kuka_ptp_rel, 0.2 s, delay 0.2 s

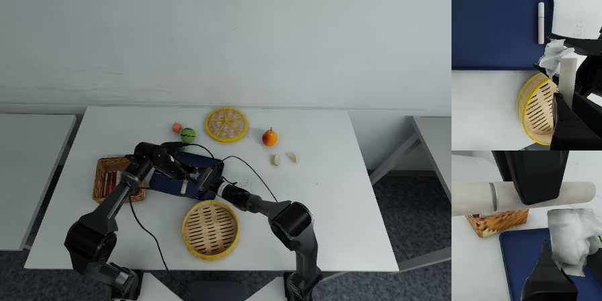R joints 39 111 -56 -23 -41 4, 362 81 156, 55 81 -23, 84 -52 17, 43. L joints -23 93 -87 -14 72 -13, 315 103 223, 15 -33 -93, -16 -94 31, 14. Camera -103 -31 1045, 54 -1 -84, 1 -100 2

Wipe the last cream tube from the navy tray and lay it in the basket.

R: PTP_REL {A1 0.35, A2 -0.10, A3 1.09, A4 1.09, A5 -0.87, A6 -1.07}
R: GRIP(38.1)
L: GRIP(0.0)
